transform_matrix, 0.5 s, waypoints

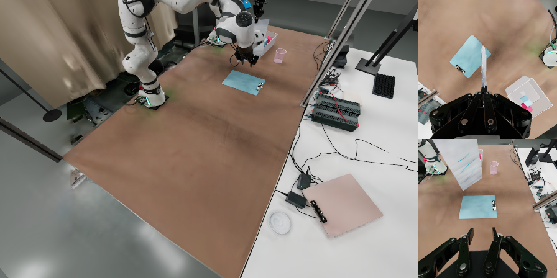R 559 -200 309, -2 53 -85, 100 2 -1, 52. L 443 193 393, 1 4 -100, -71 70 2, 2. Camera 857 -1151 898, -30 48 -82, 86 51 -1
right matrix: -0.017 1.000 -0.020 0.559 0.849 0.025 0.527 -0.200 0.527 -0.008 -0.850 0.309; gripper: 0.052
left matrix: -0.704 -0.711 0.006 0.443 -0.710 0.703 0.039 0.193 -0.032 0.024 -0.999 0.393; gripper: 0.002

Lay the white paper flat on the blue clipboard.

right gripper: 0.053
left matrix: -0.191 -0.973 0.128 0.511 -0.981 0.192 -0.006 0.033 -0.018 -0.127 -0.992 0.363; gripper: 0.000
